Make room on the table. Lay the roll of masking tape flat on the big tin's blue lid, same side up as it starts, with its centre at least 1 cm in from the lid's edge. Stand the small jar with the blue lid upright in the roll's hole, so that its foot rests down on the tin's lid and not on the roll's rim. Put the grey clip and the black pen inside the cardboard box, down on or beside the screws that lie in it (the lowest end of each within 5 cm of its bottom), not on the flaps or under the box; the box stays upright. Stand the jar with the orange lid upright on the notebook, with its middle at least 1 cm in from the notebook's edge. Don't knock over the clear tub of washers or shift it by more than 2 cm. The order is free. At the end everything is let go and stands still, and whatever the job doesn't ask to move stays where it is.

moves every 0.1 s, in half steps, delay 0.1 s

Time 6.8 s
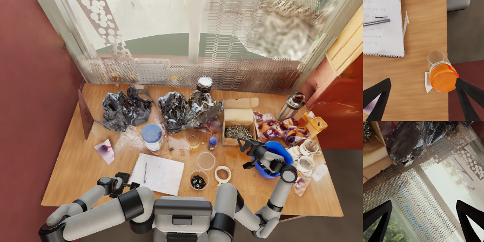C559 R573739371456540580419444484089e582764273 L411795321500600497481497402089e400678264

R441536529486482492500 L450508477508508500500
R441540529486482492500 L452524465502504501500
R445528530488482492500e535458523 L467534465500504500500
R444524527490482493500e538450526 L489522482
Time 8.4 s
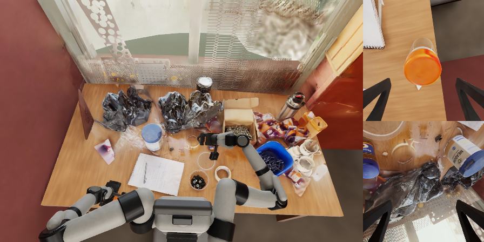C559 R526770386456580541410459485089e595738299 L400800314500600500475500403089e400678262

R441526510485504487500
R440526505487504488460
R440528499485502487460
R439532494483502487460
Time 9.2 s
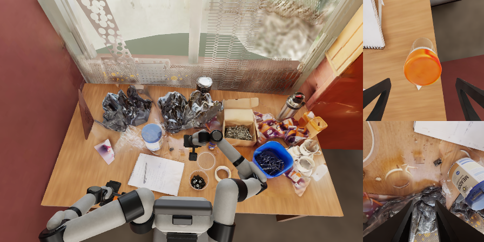C559 R502785385476594523403476497030e579744317 L400800314500600500475500403089e400678262

R438530486486502490500
R440532484490502493500e464492531
R439532482493502494500e469488528
R444528485497502495500
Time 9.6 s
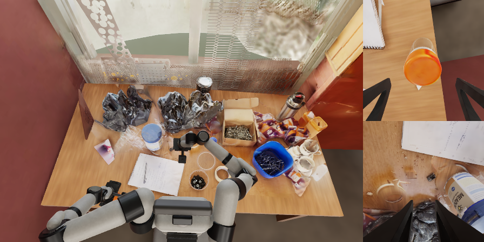C559 R490792381483598514401483500030e570746323 L400800314500600500475500403089e400678262

R442528485497502495500
R440536476495500494500
R440538472495500496500e461498520
R441538472493502496500e462490522
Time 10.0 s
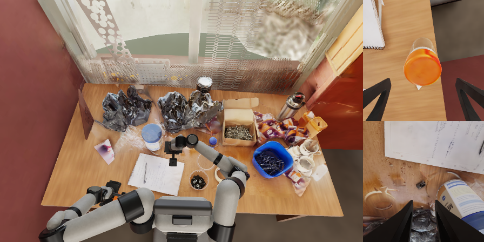C559 R478798377487598512401486501030e562748327 L400800314500600500475500403089e400678262

R445532482497502495500
R442526485499502496500
R440532472495500494500
R441538468493500494500e447498516
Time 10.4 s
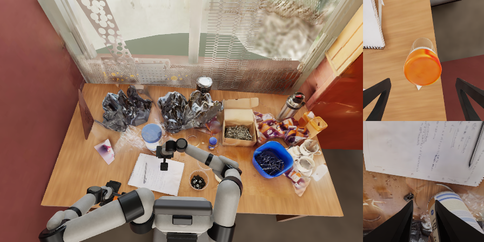C559 R466804373490599510401490502030e553748330 L400800314500600500475500403089e400678262

R440536470495500494500e447492516
R441530474497500497500
R438524477496502499500
R440532472495502496500
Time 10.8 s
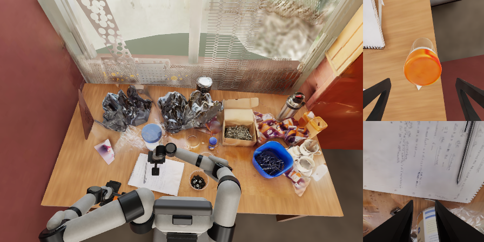C559 R453811368494600506400494503030e541749332 L400800314500600500475500403089e400678262

R442538462493500494500e439500503
R465520477e462486508
R467514486
R465514490499502498500
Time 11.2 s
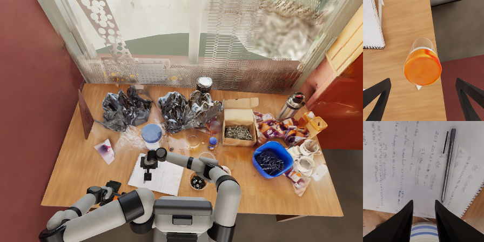C559 R445817362497600503400497503030e532749332 L400800314500600500475500403089e400678262

R465520483
R476514482
R485514487498502499500e480488504
R486516490e477484506
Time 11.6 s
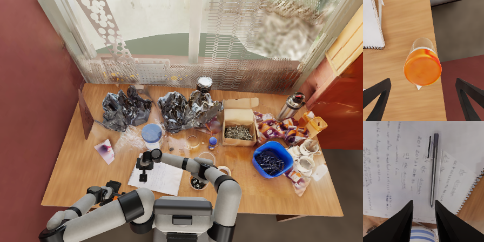C559 R439819360498600502400498504030e526749332 L400800314500600500475500403089e400678262

R484512491499500498500
R483504495
R488508492
R492512491
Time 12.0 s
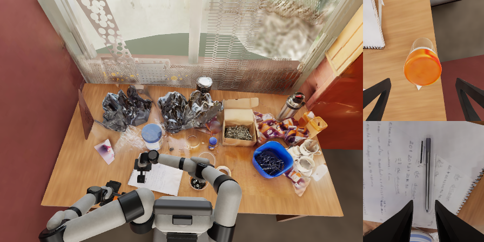C559 R436820359499600501400499504030e522747333 L400800314500600500475500403089e400678262

R492512491
R492510491498500499500e485490502
R492510493e484488504
R497506497
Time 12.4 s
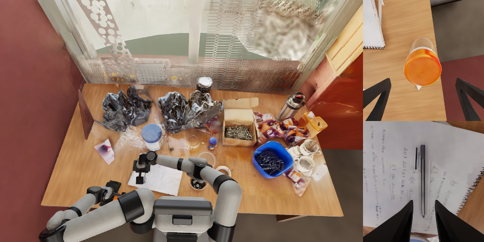C559 R435822357500600500400499504030e520747332 L400800314500600500475500403089e400678262

hold
R502504499
R502504499
R502504499
R502504501
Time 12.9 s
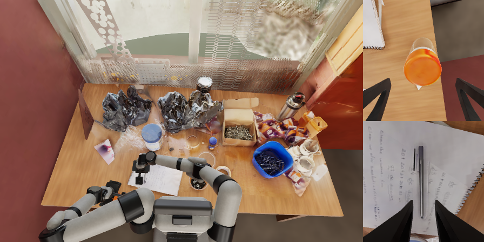C559 R434822357500600500400499504030e519746332 L400800314500600500475500403089e400678262

hold
R504502501
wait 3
R503512497
R506522495501500498500
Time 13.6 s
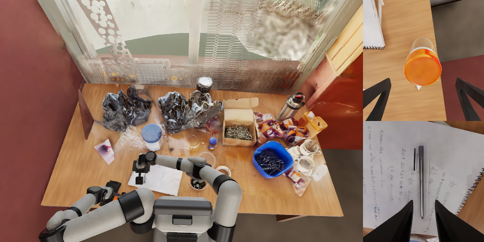C559 R434822357499600500400499504030e519746332 L400800314500600500475500403089e400678262

R506530495
R505536497
R497528495
R495524494
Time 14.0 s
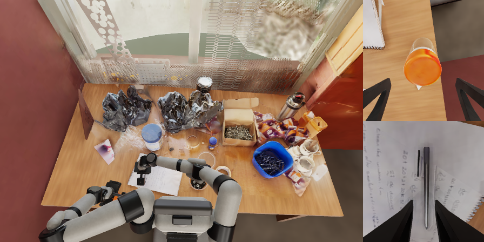C559 R436828357501600501400501505030e518747332 L400800314500600500475500403089e400678262

R495514494500498500470
R497504497500498500470
R503504497498498499485
R502504499498500499495
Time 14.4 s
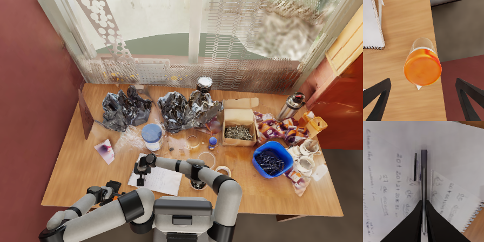C559 R435830356500600501400500504005e516747331 L400800314500600500475500403089e400678262

R502504499498500499495
R502504499501500498495
R502488499
R500470500
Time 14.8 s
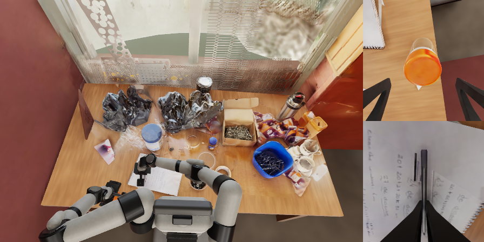C559 R435830356500600501400500504005e517747331 L400800314500600500475500403089e400678262

R500450500
R503442505
R504464507
R506486508
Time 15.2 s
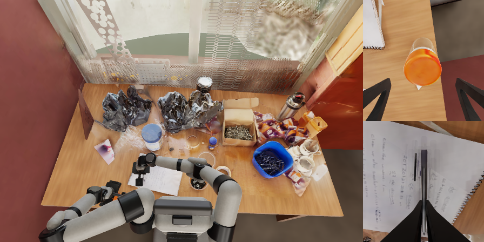C559 R434821355500600501400500503005e519746332 L400800314500600500475500403089e400678262

R507498506
R505498506
R501496504
R499496504
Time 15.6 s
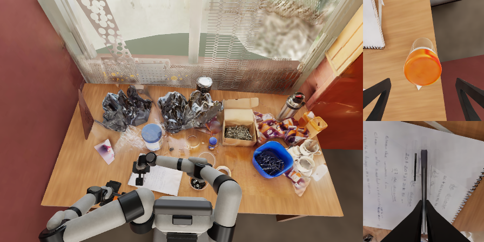C559 R435821355500600501400500503005e520746333 L400800314500600500475500403089e400678262

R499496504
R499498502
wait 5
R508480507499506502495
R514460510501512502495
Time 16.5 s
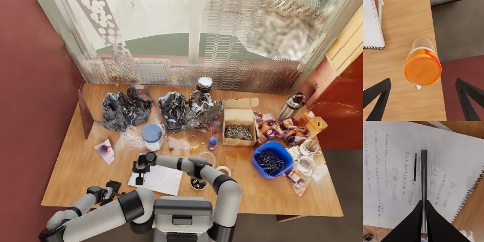C559 R435820356500600500400500504005e521745333 L400800314500600500475500403089e400678262

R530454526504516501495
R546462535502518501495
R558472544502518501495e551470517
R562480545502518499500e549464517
